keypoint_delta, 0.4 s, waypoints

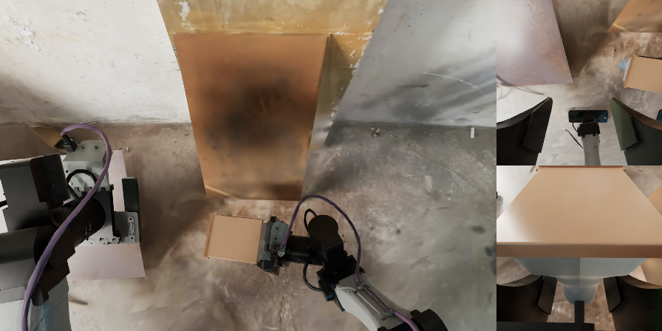R -33 845 106, -96 24 15, 15 1 99, 62. L -263 607 123, 2 87 48, 100 -2 -2, 87. Camera 921, -5 94 34, 100 5 0

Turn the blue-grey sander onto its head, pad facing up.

R505506506502469533486461453 L500500500
